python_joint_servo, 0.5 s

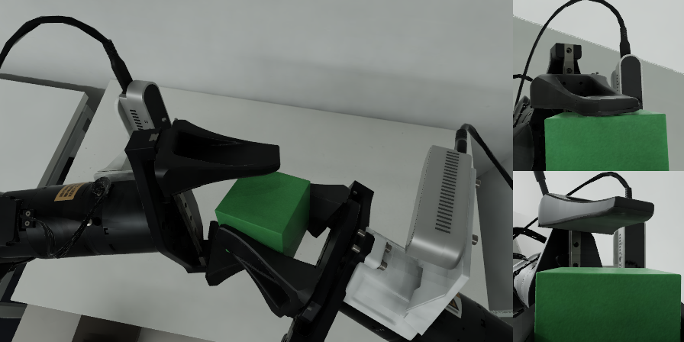R joints 30 67 -76 89 38 -64, 216 1 510, 35 93 13, 91 -30 -29, 48. L joints -26 73 -83 -89 51 -36, 222 -7 515, 22 -97 12, 34 19 92, 87. Camera 144 -14 749, 41 7 -91, 18 -98 0
right.servo_j([0.532, 1.177, -1.327, 1.559, 0.669, -1.125])
right.gripper.move(0.048)
left.servo_j([-0.455, 1.273, -1.451, -1.560, 0.887, -0.620])
left.gripper.move(0.087)

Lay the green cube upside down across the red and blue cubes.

right.servo_j([0.506, 1.133, -1.323, 1.535, 0.714, -1.109])
right.gripper.move(0.006)
left.servo_j([-0.341, 1.214, -1.392, -1.582, 1.018, -0.634])
left.gripper.move(0.089)
